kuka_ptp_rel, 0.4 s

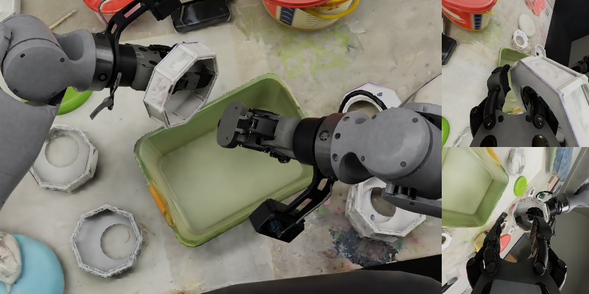R joints 7 -35 -8 -122 -102 -36 1, 394 -17 291, 33 67 -66, 16 65 74, 62. L joints 35 -65 -49 -69 4 -29 -66, 504 32 234, 6 -83 -55, -75 -40 52, 22. Camera 188 24 1027, 25 -2 -97, -8 -100 0

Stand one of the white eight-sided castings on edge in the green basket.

R: PTP_REL {A1 0.43, A2 -5.73, A3 0.39, A4 -2.44, A5 3.14, A6 -6.25, A7 13.00}
R: GRIP(61.7)
L: PTP_REL {A1 -1.05, A2 1.29, A3 1.33, A4 -5.37, A5 1.08, A6 15.57, A7 -3.78}
L: GRIP(0.0)
